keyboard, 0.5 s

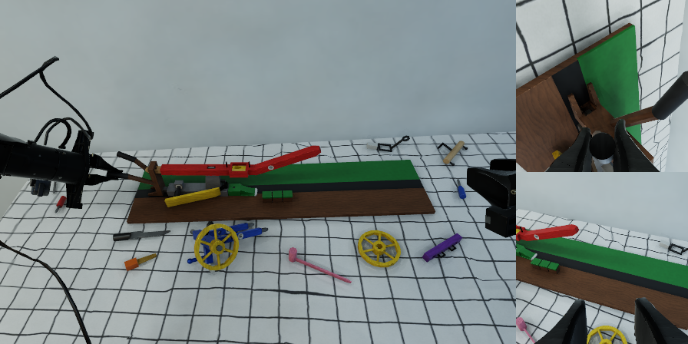R 234 259 251, -30 42 86, 94 -1 34, 26. L -321 455 475, 44 74 52, 13 -62 78, 11. Camera 550, -4 70 72, 100 5 0

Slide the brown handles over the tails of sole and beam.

L> d12 s1 x11
